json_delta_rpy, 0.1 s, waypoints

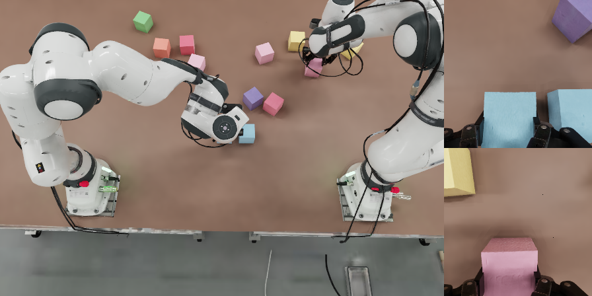R 501 -375 46, -2 -1 -100, -14 -99 1, 54. L 171 10 50, 36 1 -93, -1 -100 -1, 53. Camera -311 4 1156, 35 1 -94, 2 -100 -1

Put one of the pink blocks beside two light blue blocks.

{"right": {"position": {"x": 0.0, "y": 0.0, "z": 5.0}, "rotation": {"roll": 0.4, "pitch": -0.9, "yaw": -0.6}, "grip": 0.47}, "left": {"position": {"x": 4.3, "y": -10.5, "z": -6.1}, "rotation": {"roll": -0.5, "pitch": -0.7, "yaw": 1.0}, "grip": 0.80}}
